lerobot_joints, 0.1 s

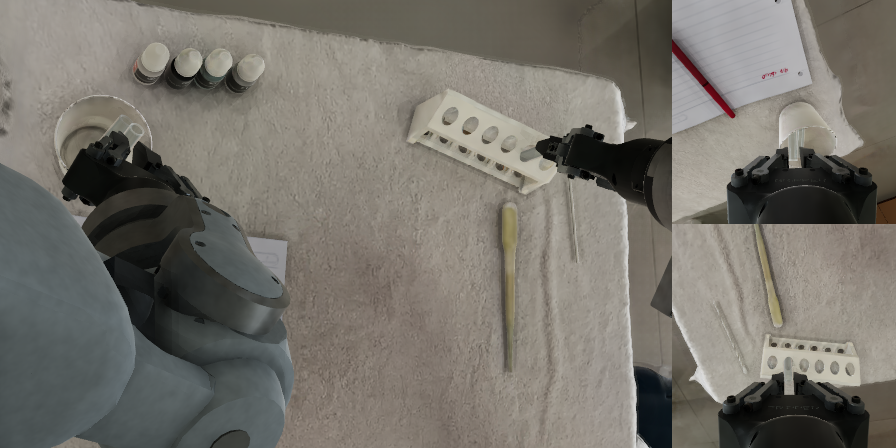R joints -117 -36 47 100 -41 24 -24, 500 -422 79, 34 -4 -94, 11 99 0, 11. L joints -27 -84 91 -106 35 9 71, 442 -66 56, 53 -1 -85, 27 95 16, 14. Camera 281 24 700, 18 -37 -91, 9 -92 39
{"right_j1.pos": -116.7, "right_j2.pos": -35.7, "right_j3.pos": 46.6, "right_j4.pos": 100.1, "right_j5.pos": -41.4, "right_j6.pos": 24.4, "right_j7.pos": -23.7, "right_grip.pos": 11, "left_j1.pos": -26.5, "left_j2.pos": -83.9, "left_j3.pos": 91.2, "left_j4.pos": -106.0, "left_j5.pos": 35.1, "left_j6.pos": 8.7, "left_j7.pos": 70.9, "left_grip.pos": 14}

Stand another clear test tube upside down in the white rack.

{"right_j1.pos": -118.9, "right_j2.pos": -36.0, "right_j3.pos": 47.0, "right_j4.pos": 99.4, "right_j5.pos": -42.1, "right_j6.pos": 22.9, "right_j7.pos": -22.9, "right_grip.pos": 4, "left_j1.pos": -26.2, "left_j2.pos": -83.9, "left_j3.pos": 90.9, "left_j4.pos": -105.3, "left_j5.pos": 35.1, "left_j6.pos": 8.5, "left_j7.pos": 71.1, "left_grip.pos": 3}
